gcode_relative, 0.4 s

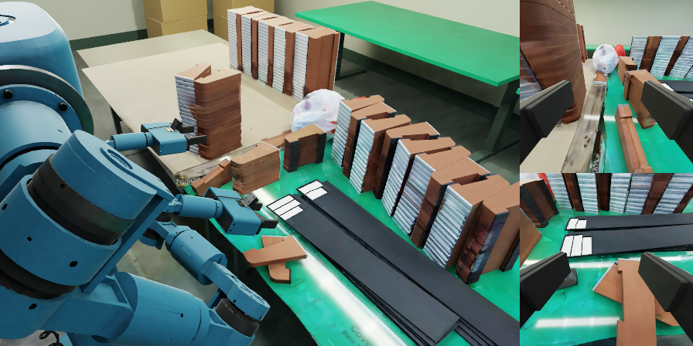R 451 -88 115, 86 -6 -50, -7 -100 0, 72. L 445 285 186, 98 3 -21, 3 -100 1, 72. Camera 5 -720 801, 46 67 -58, 83 -56 0

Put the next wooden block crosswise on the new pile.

T1 G91 G1 X22.3 Y50.7 Z42.4 A0.2 B-0.3 C5.4 S71.9
T2 G91 G1 X0.0 Y0.0 Z0.0 A0.0 B0.0 C0.0 S72.0
